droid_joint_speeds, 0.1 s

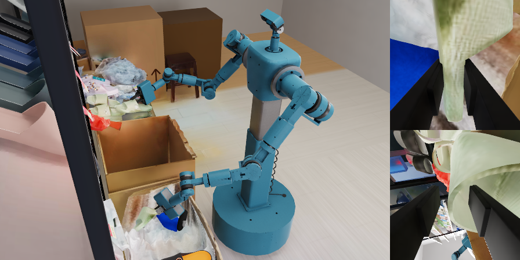R joints 127 -76 100 65 70 -51 -145, 679 -493 897, 86 49 -17, -21 3 -98, 32. L joints -128 -85 121 -44 -54 47 -38, 696 272 691, 37 -52 -77, 45 -62 64, 18. Torso joints 246. Base. Camera 882 1467 1992, -25 -79 -56, -95 30 0

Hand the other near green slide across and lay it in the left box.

[0.00, 0.00, 0.02, 0.00, 0.05, 0.03, -0.02, 1.00, 0.00, 0.00, 0.00, 0.00, 0.00, 0.00, 0.00, 0.50, 0.000, 0.000, 0.000, 0.00]
